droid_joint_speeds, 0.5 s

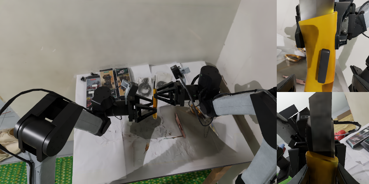R joints 13 103 46 48 -72 22, 340 -68 190, 8 100 -5, 86 -9 -50, 31. L joints -31 119 51 68 60 -29, 315 -46 150, -2 -100 0, -87 2 49, 66. Camera -75 41 742, 61 -6 -79, -9 -100 0

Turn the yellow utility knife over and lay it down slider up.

[0.00, 0.00, 0.00, 0.00, 0.00, 0.00, 1.00, 0.00, 0.00, 0.01, 0.00, 0.00, 0.00, 0.33]
